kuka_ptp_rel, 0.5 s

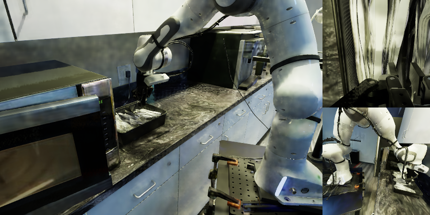R joints -26 26 1 -109 2 143 -1, 607 -280 107, 14 -2 -99, 45 89 4, 21. Camera 233 617 509, 26 -88 -40, -96 -28 -1

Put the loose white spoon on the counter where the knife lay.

PTP_REL {A1 2.67, A2 0.80, A3 2.44, A4 1.58, A5 2.31, A6 -1.11, A7 3.10}
GRIP(21.5)
